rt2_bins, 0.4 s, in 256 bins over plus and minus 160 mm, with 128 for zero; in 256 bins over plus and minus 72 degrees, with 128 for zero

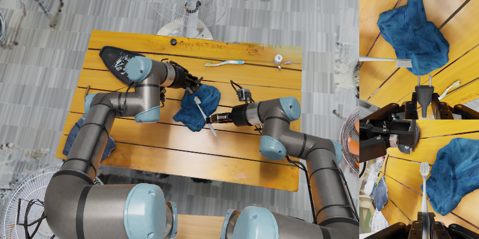R 388 1 118, -3 76 -65, 27 -62 -74, 11. L 518 69 155, 27 -51 -82, 79 60 -11, 26. Camera 73 -2 1207, 27 10 -96, 13 -99 -7

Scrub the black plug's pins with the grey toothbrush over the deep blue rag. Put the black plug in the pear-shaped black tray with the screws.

0 152 150 103 93 106 110 255 153 215 109 155 139 115 254
